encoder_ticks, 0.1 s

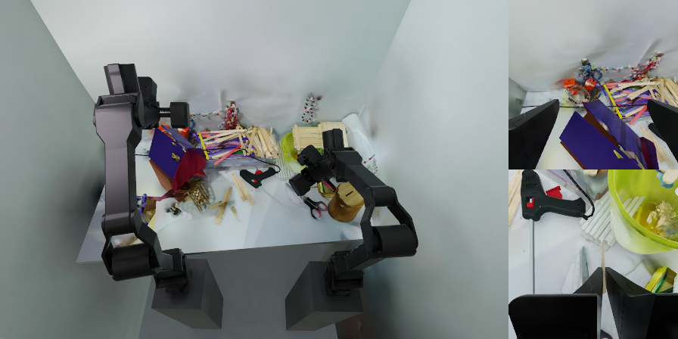R joints 5 85 52 -32 -18 -33, 328 -152 85, 38 34 -86, 66 -75 -1, 2. L joints 11 76 92 -58 9 7, 351 270 339, 75 -2 -66, -1 -100 2, 86. Camera -178 23 863, 56 -1 -83, 1 -100 2
2100,3017,2641,1685,1843,1677,2,2172,2912,3097,1387,2156,2124,86

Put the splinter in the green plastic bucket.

2100,2992,2652,1655,1843,1680,0,2172,2912,3097,1387,2156,2124,86
